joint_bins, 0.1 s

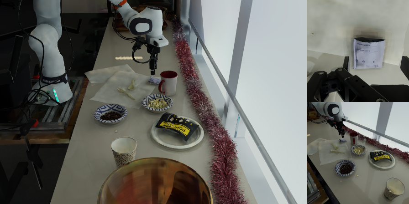R joints 1 12 12 -134 -6 146 28, 506 115 68, -1 0 -100, 17 98 0, 77. Camera 463 -1282 738, 2 85 -53, 100 -3 0

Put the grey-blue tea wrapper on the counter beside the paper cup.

128 134 127 129 125 133 130 226
